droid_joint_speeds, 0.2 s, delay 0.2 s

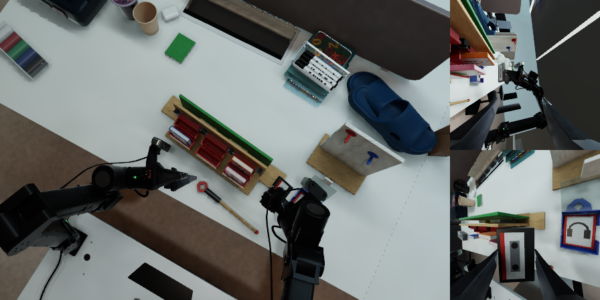R joints 13 87 71 -36 -19 34, 381 -154 164, 47 45 -76, -10 -82 -56, 54. L joints -21 91 23 85 40 -98, 306 65 211, 47 -86 21, -11 18 98, 72. Camera 248 -73 1126, 17 10 -98, 48 -87 0

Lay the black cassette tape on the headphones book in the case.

[-0.09, 0.17, 0.01, -0.10, 0.33, -0.26, 0.53, 0.01, 0.01, 0.00, 0.00, 0.01, 0.00, 0.17]
